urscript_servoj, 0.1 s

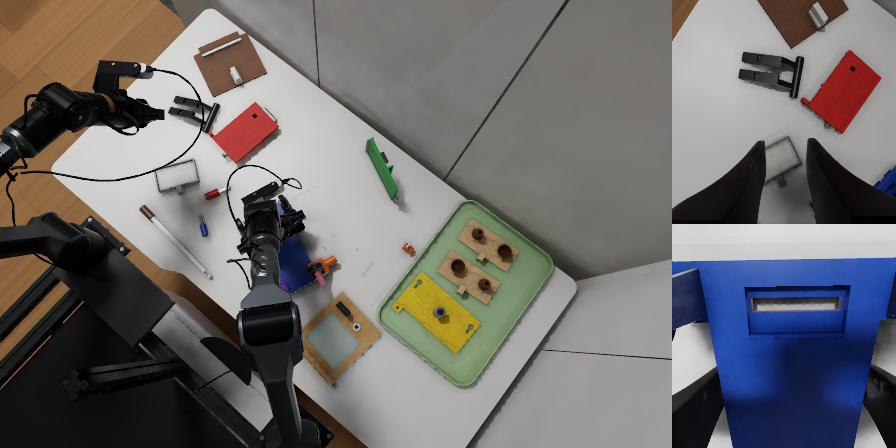R joints 47 132 -90 -3 53 -20, 284 15 18, 0 -1 -100, 94 -34 0, 91. L joints 6 73 -51 2 48 -28, 294 345 224, 42 5 -91, 51 -84 18, 29. Camera 204 -239 1191, 16 14 -98, 64 -77 0
servoj([0.8260, 2.3112, -1.5710, -0.0458, 0.9283, -0.3466]) # right
rq_move(23) # right
servoj([0.1025, 1.2720, -0.8972, 0.0348, 0.8391, -0.4909]) # left
rq_move(180) # left

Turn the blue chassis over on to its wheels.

servoj([0.8231, 2.1891, -1.5117, -0.0578, 0.9418, -0.3469]) # right
rq_move(127) # right
